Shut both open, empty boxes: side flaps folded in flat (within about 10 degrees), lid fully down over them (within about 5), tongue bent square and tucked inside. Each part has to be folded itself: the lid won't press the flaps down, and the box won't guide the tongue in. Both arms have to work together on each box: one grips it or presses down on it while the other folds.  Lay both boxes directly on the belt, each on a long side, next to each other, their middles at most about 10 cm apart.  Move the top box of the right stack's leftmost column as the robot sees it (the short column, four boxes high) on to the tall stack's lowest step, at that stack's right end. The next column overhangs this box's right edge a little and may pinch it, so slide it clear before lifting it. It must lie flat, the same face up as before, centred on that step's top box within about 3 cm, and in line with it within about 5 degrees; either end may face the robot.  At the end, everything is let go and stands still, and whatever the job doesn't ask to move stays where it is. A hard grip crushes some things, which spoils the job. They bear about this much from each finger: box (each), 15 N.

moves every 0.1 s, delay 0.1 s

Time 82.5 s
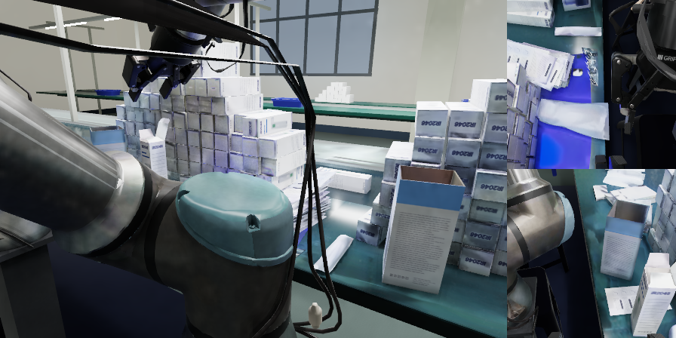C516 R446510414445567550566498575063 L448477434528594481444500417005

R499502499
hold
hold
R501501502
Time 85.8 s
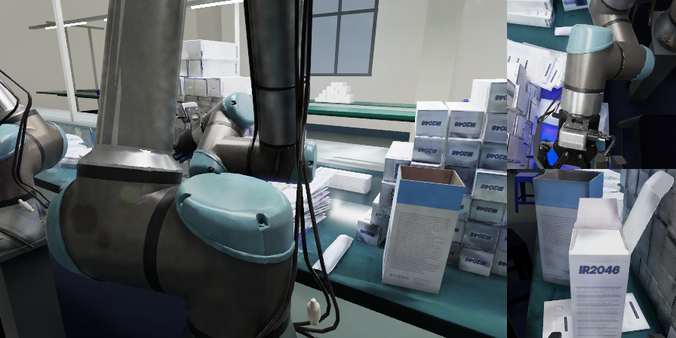C516 R443555454437551559568500573063 L448477434528594481444500417005

hold
hold
hold
R497504503
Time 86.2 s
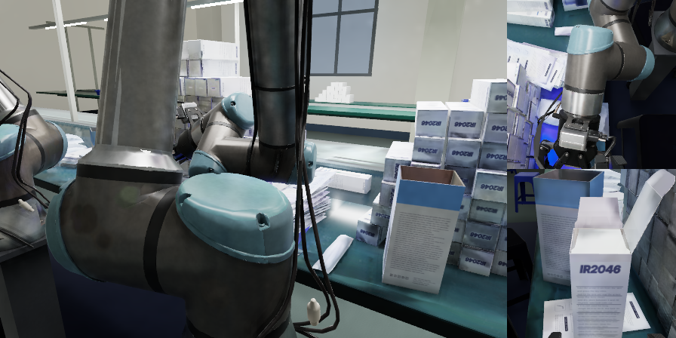C516 R443556454437551559569500573063 L448477434528594481444500417005

R493507506
R490510508
R488511509
R488511509500499501500
R489510509
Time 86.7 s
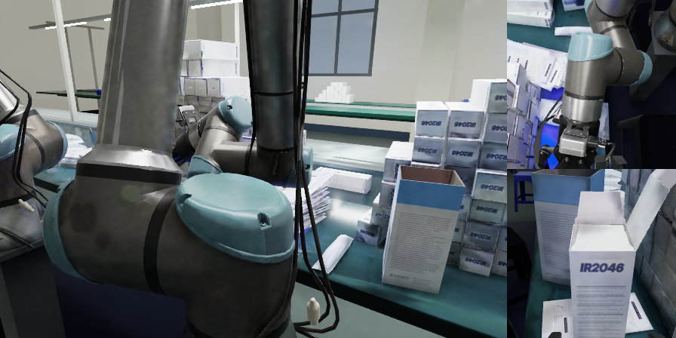C516 R441558456437551559569500573063 L448477434528594481444500417005

R490509508
R491508507
R492507507
R493506507
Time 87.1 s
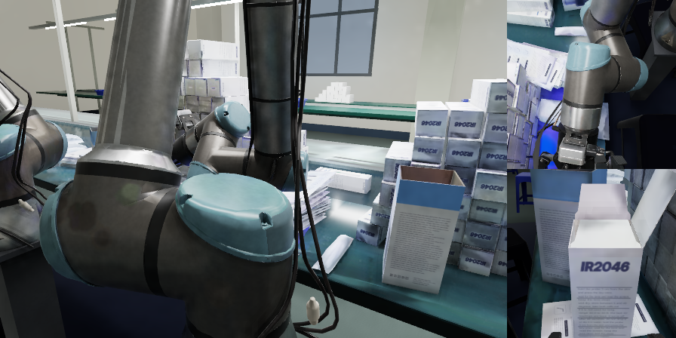C516 R438560458437550559568500573063 L448477434528594481444500417005

R493505507
R494505506
R494504506
R495504505
